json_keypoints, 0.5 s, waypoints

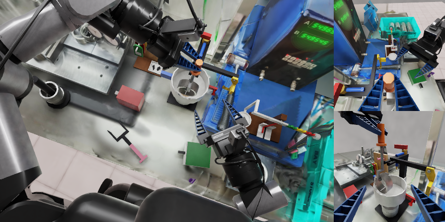R 383 -57 250, 74 66 -9, 66 -75 1, 89. L 447 26 355, -1 -86 -51, -100 0 1, 18. Camera 159 44 882, 26 3 -96, 33 -94 6
{"right": {"points": [293.5, -136.0, 261.3, 346.6, -15.9, 249.6, 419.2, -97.5, 250.8]}, "left": {"points": [448.6, 129.3, 415.5, 428.4, 25.8, 355.1, 466.3, 25.7, 354.6]}}

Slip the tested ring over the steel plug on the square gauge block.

{"right": {"points": [281.7, -143.0, 240.2, 336.7, -23.2, 234.1, 408.3, -106.4, 234.4]}, "left": {"points": [423.1, 115.2, 437.2, 429.5, 11.0, 377.1, 449.3, 14.1, 377.1]}}
